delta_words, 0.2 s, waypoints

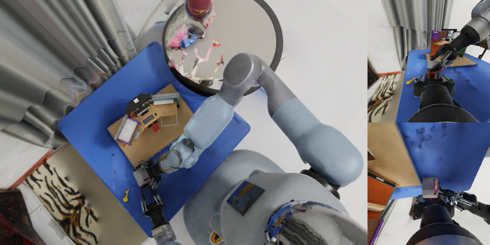R -178 1228 -47, -62 71 -33, 47 0 -88, 78. L -156 1241 -80, -40 47 79, 89 -1 46, 29. Camera 1304, 0 99 15, 100 0 0

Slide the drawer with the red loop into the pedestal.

R right 20 up 23 away 14 tipaway 0 close 1 L right 13 up 4 near 29 tipnear 2 tipright 1 close 1
